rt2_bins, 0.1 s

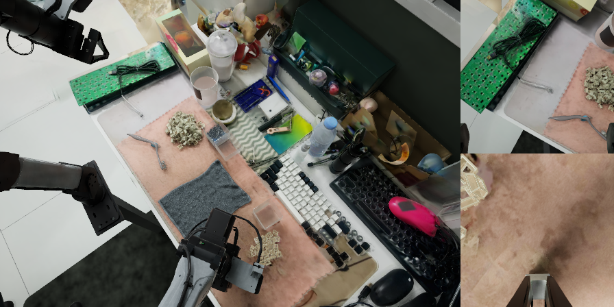R 221 -148 22, 19 -30 -93, -79 -61 3, 12. L 200 417 308, 38 26 -89, 55 -84 -1, 98. Camera 225 -132 785, 20 31 -93, 84 -55 0

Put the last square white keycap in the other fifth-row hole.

0 130 129 135 132 122 128 226 128 128 128 128 128 128 0
